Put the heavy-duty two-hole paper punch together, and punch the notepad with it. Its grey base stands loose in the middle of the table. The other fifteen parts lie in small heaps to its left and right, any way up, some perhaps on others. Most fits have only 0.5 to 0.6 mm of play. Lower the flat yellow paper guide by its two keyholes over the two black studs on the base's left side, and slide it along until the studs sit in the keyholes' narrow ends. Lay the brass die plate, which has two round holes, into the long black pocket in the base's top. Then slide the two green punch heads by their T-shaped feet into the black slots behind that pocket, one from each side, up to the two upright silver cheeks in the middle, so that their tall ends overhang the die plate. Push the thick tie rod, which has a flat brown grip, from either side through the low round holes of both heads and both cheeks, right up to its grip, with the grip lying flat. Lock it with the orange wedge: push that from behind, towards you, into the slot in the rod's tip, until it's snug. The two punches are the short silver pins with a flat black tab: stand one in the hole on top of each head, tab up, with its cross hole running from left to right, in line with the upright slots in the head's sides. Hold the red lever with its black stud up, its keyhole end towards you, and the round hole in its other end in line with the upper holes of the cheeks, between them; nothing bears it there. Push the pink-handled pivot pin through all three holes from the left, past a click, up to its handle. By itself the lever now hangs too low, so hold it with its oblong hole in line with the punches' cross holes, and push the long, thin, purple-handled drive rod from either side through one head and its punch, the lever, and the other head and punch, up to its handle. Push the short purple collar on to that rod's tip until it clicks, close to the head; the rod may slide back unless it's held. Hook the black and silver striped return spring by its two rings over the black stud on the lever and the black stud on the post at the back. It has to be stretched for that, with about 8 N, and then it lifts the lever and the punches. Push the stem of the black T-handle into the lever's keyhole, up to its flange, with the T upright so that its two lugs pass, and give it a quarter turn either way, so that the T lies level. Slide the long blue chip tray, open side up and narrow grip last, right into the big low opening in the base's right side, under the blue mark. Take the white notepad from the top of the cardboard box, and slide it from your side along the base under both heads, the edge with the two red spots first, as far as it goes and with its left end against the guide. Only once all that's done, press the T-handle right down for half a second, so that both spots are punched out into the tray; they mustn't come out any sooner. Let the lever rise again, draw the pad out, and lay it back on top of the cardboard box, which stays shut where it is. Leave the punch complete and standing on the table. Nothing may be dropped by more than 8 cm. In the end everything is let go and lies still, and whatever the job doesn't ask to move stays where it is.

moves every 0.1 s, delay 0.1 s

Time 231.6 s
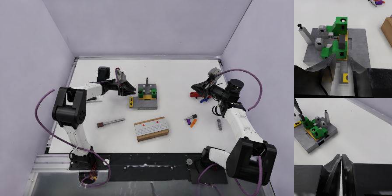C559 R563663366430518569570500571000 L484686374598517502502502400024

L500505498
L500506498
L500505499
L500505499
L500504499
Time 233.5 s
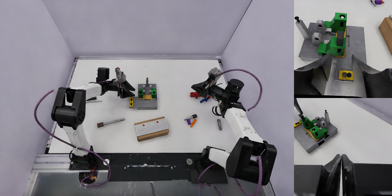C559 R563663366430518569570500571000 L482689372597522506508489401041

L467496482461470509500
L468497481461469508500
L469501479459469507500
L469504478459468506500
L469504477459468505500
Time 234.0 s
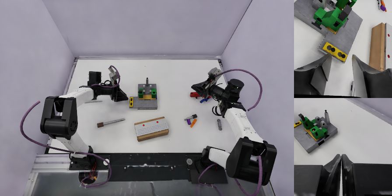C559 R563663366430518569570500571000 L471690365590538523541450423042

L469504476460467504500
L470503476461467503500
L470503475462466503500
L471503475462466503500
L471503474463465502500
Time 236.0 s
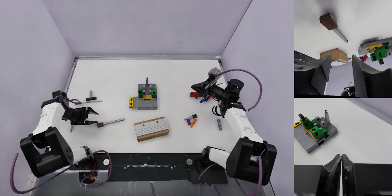C559 R563663366430518569570500571000 L430694330538591518500480598042

L487508477478469500500
L497517485485480500500
L502526493490489501500
L503523496494494502500
L499516500497497503500
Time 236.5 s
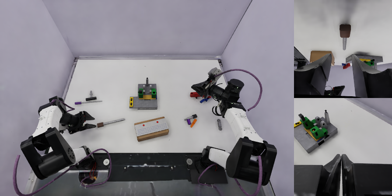C559 R563663366430518569570500571000 L428698324536593510473500596042

L497508502499498504500
L497505501499498504500
L498505498498498503500
L498505497497499503500
L499504497497499502500
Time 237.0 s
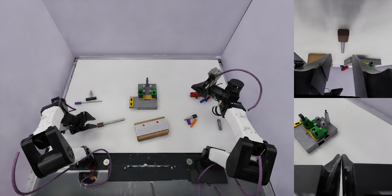C559 R563663366430518569570500571000 L428700325534593510471500596042

L499503498
L500502498
hold
hold
hold
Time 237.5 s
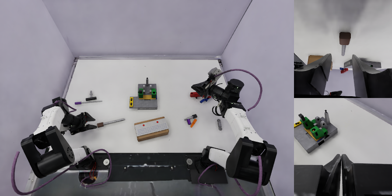C559 R563663366430518569570500571000 L427701325532594509470502595042

hold
L503508505501501500500
L505515508501502500500
L505517509
L504517509
L503514509
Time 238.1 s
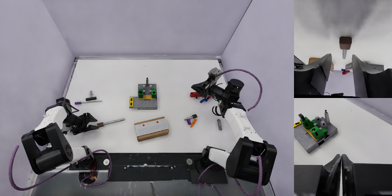C559 R563663366430518569570500571000 L429705325533594507472503596042

L503512508
L502508507
L502507507
L502507506
L503508504
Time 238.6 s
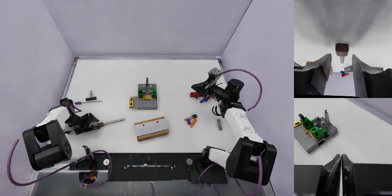C559 R563663366430518569570500571000 L430709327532594508472502596042

L503509503
L503508504
L502505504
L501502504
L500500504
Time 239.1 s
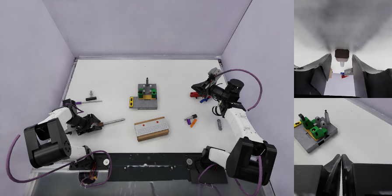C559 R563663366430518569570500571000 L431712327532594508472502596042

L500500502
hold
hold
hold
L501500501500500500460
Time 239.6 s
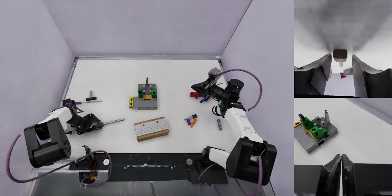C559 R563663366430518569570500571000 L431712328532594509472501596042

L501500500500500500460
L501500500500500500471
L501500500500500500477
L500500500500500500477
L500500500500500500477
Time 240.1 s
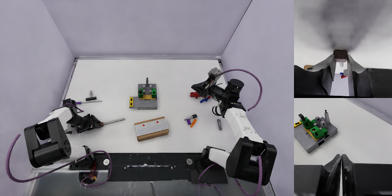C559 R563663366430518569570500571000 L431712328532594509472501596024

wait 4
R481513509511491491500 L502484496499501499490
R462526518522482482500 L503468492497500498490
R444540520531473478500 L502461500496501498490
R435550517536470477500 L499458510497502498490
R437544518541471479500 L497462533498506499490
R437533520546471481500 L497469548498510498490
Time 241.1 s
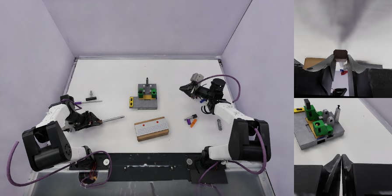C559 R547677371417519552547475584000 L431704330532594507473502596024

R438532517544472485500 L499475564498513498490
R440532514542473488500 L499480572499513499490
R450528508533478492500 L504486574500513499490
R458527501524483495500 L509491573500514499490
R471512500515491497500 L513499568500513499490
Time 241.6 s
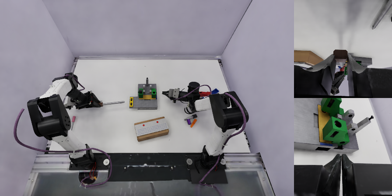C559 R525697375407520530513440579000 L430698357533594501486504599024

R479500503509498499500 L516504564500513499490
R488492505506501500500 L519507548500508499490
R494492507505502501500 L520506535499505499490
R497494506503502501500 L523508517
R498495504 L524510510
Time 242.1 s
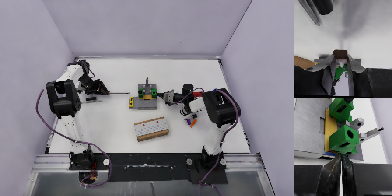C559 R519700375405519527508433574000 L436704379533594497498504600024

R498497504 L526502507502500499490
R498498503 L527494508505501499490
R498499503 L519492506505501499490
R498499501 L510490505504500499490
R498501500 L503489504504499499490
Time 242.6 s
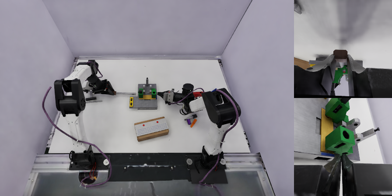C559 R519699376406518528509432573000 L446706381533594496501504600024

L500489504503499499490
L500489503503499498490
L499488503503499498490
L500488503503499499490
L499489503503499499490
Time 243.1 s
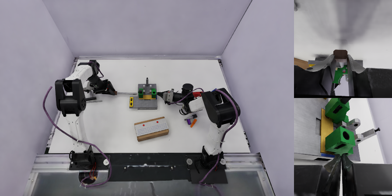C559 R518699376406518528509432573000 L447706381533594496501504600024

L499490503503499499490
L499491502
L498495501
L498499500
L498502500
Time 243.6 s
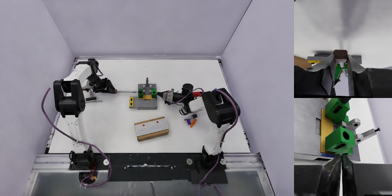C559 R518699376406518528509432573000 L447703382534594499501501600024

L499503500
L500503499
L500503499
L500503499
L500503499
L500502500
L500502500
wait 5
R499500500 L504501500
R498500499 L507501501
R497500499 L509500501
R497500500 L510500501
R496500500 L508500502
R496500501 L509500502
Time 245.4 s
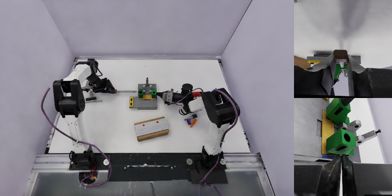C559 R518699375406518527509432573000 L447703382534594499499501600024

R495500502 L508500502
R495499502501501500500 L508500502
R497499504 L507500502
R499498504 L507500502
R499498504 L507500502
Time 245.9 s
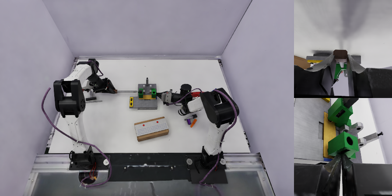C559 R516699375405518527508432573000 L448703382534594499499501600024

R499498503 L507500502
R499498503 L506500502
R499498503 L503500502
R499498502 L501500503
R500498501 L499500503
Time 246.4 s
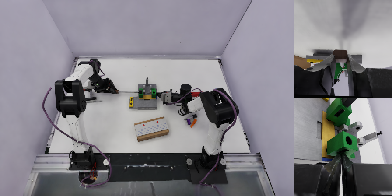C559 R516699376406518528509432573000 L450703381534594499500501600024

L499500502
L499501501
L499502500
L499502500
L499502500
L499502500
hold
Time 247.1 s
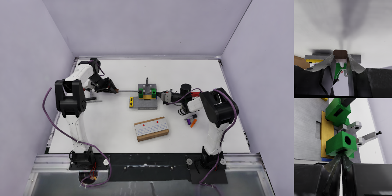C559 R516699376406518528509432573000 L450703382534594499500501600024

hold
hold
hold
L500500500500500501490
hold
L500501499
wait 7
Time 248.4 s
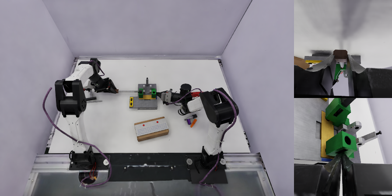C559 R516699376406518528509432573000 L449703382534594499500501600024

hold
L502500498
L502500498
L502500498
L502500498
L501500498
hold
L501500499
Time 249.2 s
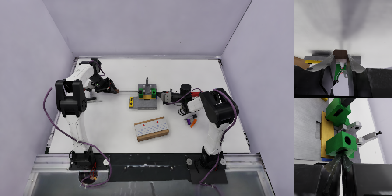C559 R516699376406518528509432573000 L450704382533594499500501600024

L501498500501501499490
L502498500
L502498500
L502497500
L503497500
L503497500
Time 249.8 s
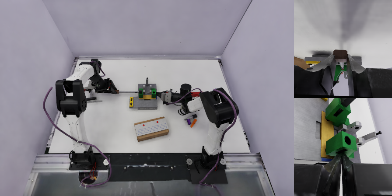C559 R516699376406518528509432573000 L450704382533594499500501600024

L503497501
L503497500
L504496500
L504496500
L506496500
L508496500
L510496500
L512496501
L513497501
L515496501
L515496501
L515496501
L515496501
L515495501
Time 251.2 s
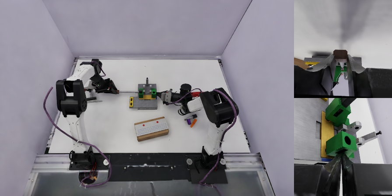C559 R516699376406518528509432573000 L450705382532595499499502600024

L515495501
L515495501
L515495501
L515495501
L509494500
L504493500
L501492499
L498491499
L496490499
L496490499
L495491499
L492491500
L491491500
L492492501
L493493501500499499490
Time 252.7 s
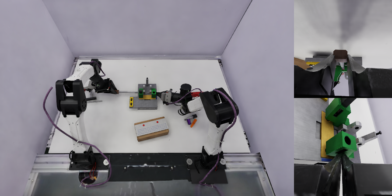C559 R516699376406518528509432573000 L450705382533594499501501600024

L495493501
L496493501
L496493501
L496493501
L495493501
L496493502
L496493503
L498495503
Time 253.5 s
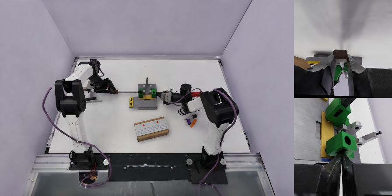C559 R516699376406518528509432573000 L448704382533594498500502600024

L500497501
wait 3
L504499500
L507499499
L508499499
L507499499
L506499500
L507499499
L507499500
L507499500
L508499500
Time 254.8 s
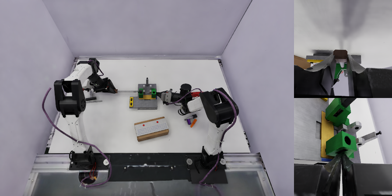C559 R516699376406518528509432573000 L448703382534594499500501600024

L507499500
L506499500
L506499500
L506499500
L505499500
L503500499
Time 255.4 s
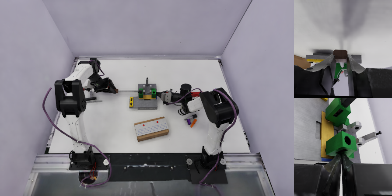C559 R516699376406518528509432573000 L449703382534594499500502600024

hold
L499503499
L499504498
L499503499
L499502499
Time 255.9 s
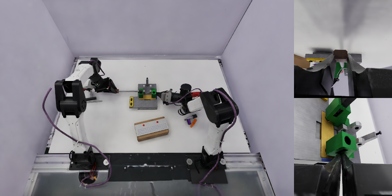C559 R516699376406518528509432573000 L450702381534594499499501600024

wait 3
L500500500
L501500501500501500490
hold
L501500501
L502500501
L502500501
L502500501
L503501501
L503500502
L503500502
L503500502
L504500502
L504500502
L506501502
L508501502
L510502502
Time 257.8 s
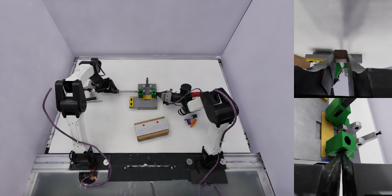C559 R516699376406518528509432573000 L451702381534594499500501600024

L511502502
L510502502
L510503501
L508503501
L506503501
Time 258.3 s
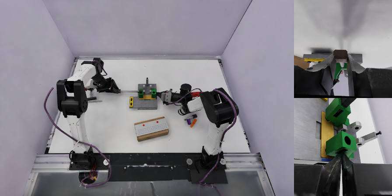C559 R516699376406518528509432573000 L453703382533594499500501600024

L504503500
L503503500
L503503500
L503503500
L503503500
L503502500
L502502500
L502502500
L501502500
L501502500
L501502501
L501502501
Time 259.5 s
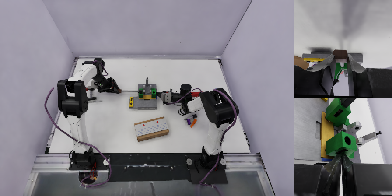C559 R516699376406518528509432573000 L455703382533594499500501600024

hold
hold
L498500501
L498500501
L498500500
L498500500
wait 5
L501500500
L504500501
L507500501
L508500501
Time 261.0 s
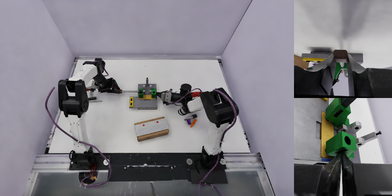C559 R516699376406518528509432573000 L455703382534594499500501600024

L509500500
L509501500
L509501500
L508501500
L508501500
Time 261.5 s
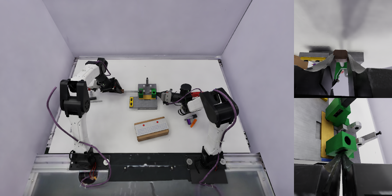C559 R516699376406518528509432573000 L459703382534594499501501600024

L509501500
L510501500
L509501500
L509501500
L509501500
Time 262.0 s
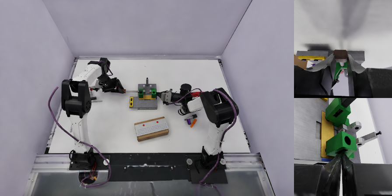C559 R516699376406518528509432573000 L461703382533594499501501600024

L511501500
L510502500
L510502501
L511502501
L511502501
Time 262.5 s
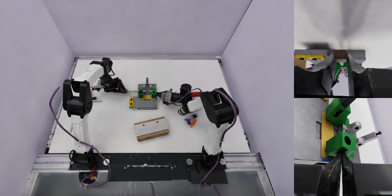C559 R516699376406518528509432573000 L464703382533594499501501600024

L510502500
L510502500
L511502500
L512502501
L511502501
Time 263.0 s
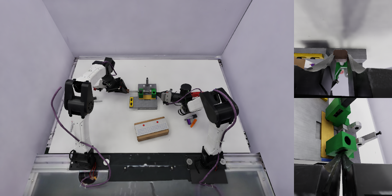C559 R516699376406518528509432573000 L467703382533595499501501600024

L511502501
L511502501
L512502501
L512502501500499498490
L514502501
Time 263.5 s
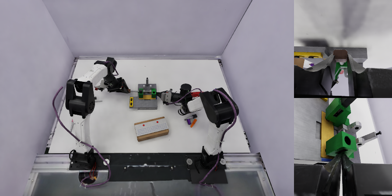C559 R516699376406518528509432573000 L469703382532595499501501600024

L517502501
L520502501
L520502501
L523502502
L524502502
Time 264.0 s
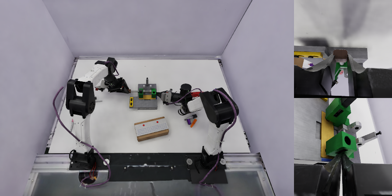C559 R516699376406518528509432573000 L471703382532595499500501600024

L520502502
L514501501
L513501501
L514501501
L515501502
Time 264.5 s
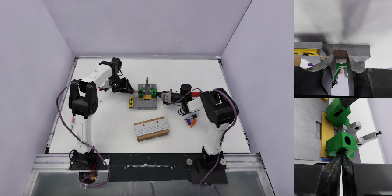C559 R516699376406518528509432573000 L476703382532595499500501600024

L513501502
L513501502
L513501501
L514501501
L513501501
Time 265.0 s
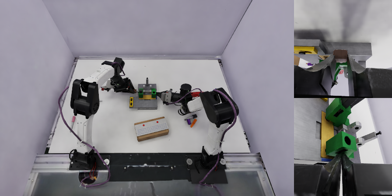C559 R516699376406518528509432573000 L479703382532595499500501600024

L513501502
L513501502
L512501502
L512501501
L512501501
